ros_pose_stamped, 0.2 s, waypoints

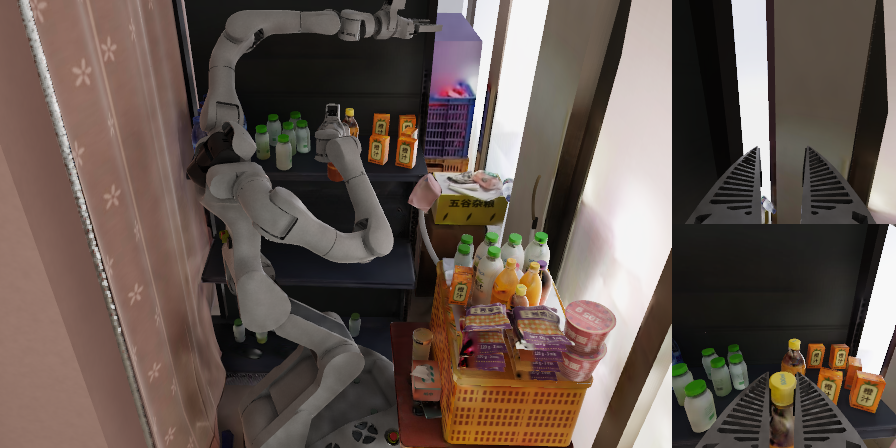R 403 302 816, 44 86 -27, 89 -46 1, 30. L 782 381 1086, 97 17 -16, 17 -98 0, 58. Camera -281 -1383 1661, 31 77 -56, 93 -37 0
right_pose: {position: {x: 0.4034, y: 0.3020, z: 0.8160}, orientation: {x: -0.679, y: -0.417, z: -0.516, w: 0.313}}
right_gripper: {position: 0.0303}
left_pose: {position: {x: 0.7818, y: 0.3809, z: 1.0859}, orientation: {x: -0.758, y: -0.067, z: -0.647, w: 0.055}}
left_gripper: {position: 0.0583}

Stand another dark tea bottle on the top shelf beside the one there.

right_pose: {position: {x: 0.3863, y: 0.3682, z: 0.8233}, orientation: {x: -0.667, y: -0.432, z: -0.510, w: 0.330}}
right_gripper: {position: 0.0000}
left_gripper: {position: 0.0591}
